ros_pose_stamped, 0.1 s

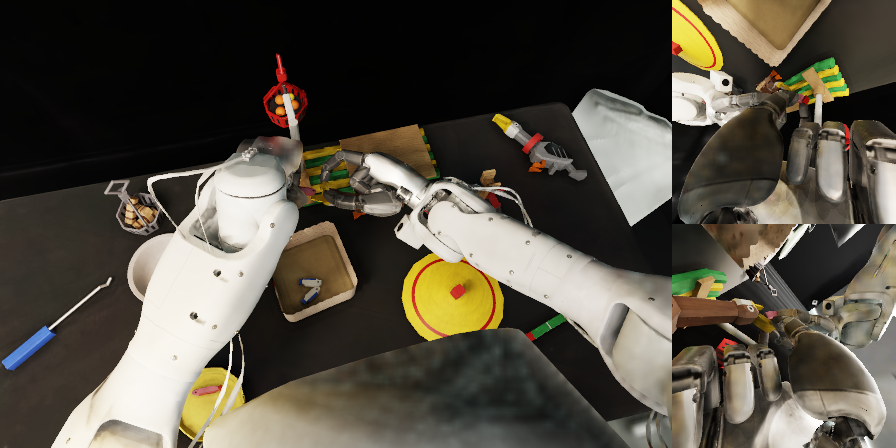R 546 -21 124, 7 96 -28, -100 7 -1, 13, tips -50 -80 196, -48 -102 197, -28 -75 100, -8 -78 94, 10 -86 82. L 550 21 130, 6 -15 -99, 99 11 4, 7, tips -42 87 190, -42 102 190, -26 77 97, -6 80 93, 13 86 84. Camera 180 34 788, 41 -8 -91, -20 -98 0
right_pose: {position: {x: 0.5460, y: -0.0212, z: 0.1238}, orientation: {x: -0.547, y: 0.584, z: 0.407, w: 0.441}}
right_gripper: {position: 0.0128}
right_thumb: {thumb_x: -0.0497, thumb_y: -0.0804, thumb_z: 0.1961}
right_index: {index_x: -0.0481, index_y: -0.1019, index_z: 0.1973}
right_middle: {middle_x: -0.0283, middle_y: -0.0747, middle_z: 0.0996}
right_ring: {ring_x: -0.0084, ring_y: -0.0780, ring_z: 0.0936}
right_little: {little_x: 0.0099, little_y: -0.0859, little_z: 0.0818}
left_pose: {position: {x: 0.5500, y: 0.0210, z: 0.1301}, orientation: {x: 0.665, y: 0.743, z: -0.036, w: 0.069}}
left_gripper: {position: 0.0072}
left_thumb: {thumb_x: -0.0416, thumb_y: 0.0875, thumb_z: 0.1901}
left_index: {index_x: -0.0417, index_y: 0.1025, index_z: 0.1905}
left_middle: {middle_x: -0.0259, middle_y: 0.0772, middle_z: 0.0973}
left_ring: {ring_x: -0.0056, ring_y: 0.0795, ring_z: 0.0931}
left_little: {little_x: 0.0132, little_y: 0.0863, little_z: 0.0839}

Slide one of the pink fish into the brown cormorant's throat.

right_pose: {position: {x: 0.5460, y: -0.0211, z: 0.1238}, orientation: {x: -0.547, y: 0.584, z: 0.407, w: 0.441}}
right_gripper: {position: 0.0000}
right_thumb: {thumb_x: -0.0498, thumb_y: -0.0803, thumb_z: 0.1962}
right_index: {index_x: -0.0481, index_y: -0.1018, index_z: 0.1973}
right_ring: {ring_x: -0.0084, ring_y: -0.0781, ring_z: 0.0936}
left_pose: {position: {x: 0.5491, y: 0.0190, z: 0.1268}, orientation: {x: 0.665, y: 0.743, z: -0.036, w: 0.069}}
left_gripper: {position: 0.0000}
left_thumb: {thumb_x: -0.0417, thumb_y: 0.0873, thumb_z: 0.1902}
